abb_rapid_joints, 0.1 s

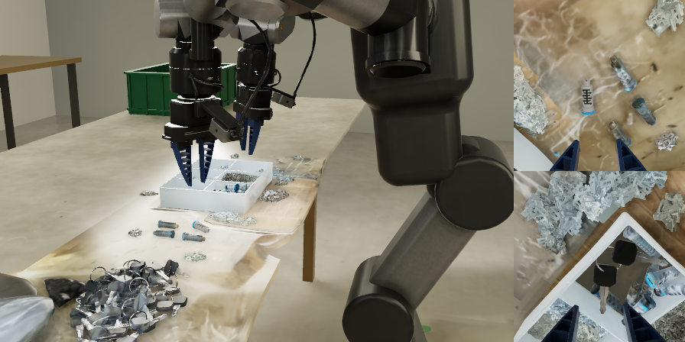R joints -100 -58 92 -115 91 -70 -54, 346 -100 83, 10 0 -100, -71 70 -7, 32. L joints -93 83 -88 -118 -82 -72 66, 333 246 108, 0 0 -100, 51 86 -1, 25. Camera -56 1169 401, 27 -92 -27, -96 -28 0
T_ROB_R: MoveAbsJ [-100.4,-58.3,91.8,-115.3,91.5,-69.8,-53.8], vmax, fine, tool0;
T_ROB_R: g_MoveTo 31.8;
T_ROB_L: MoveAbsJ [-93.4,83.3,-87.6,-118.2,-81.5,-71.5,65.9], vmax, fine, tool0;
T_ROB_L: g_MoveTo 25.4;

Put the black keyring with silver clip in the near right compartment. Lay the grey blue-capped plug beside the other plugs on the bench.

T_ROB_R: MoveAbsJ [-102.9,-61.2,89.9,-116.3,88.2,-71.9,-55.7], vmax, fine, tool0;
T_ROB_R: g_MoveTo 30.8;
T_ROB_L: g_MoveTo 26.4;
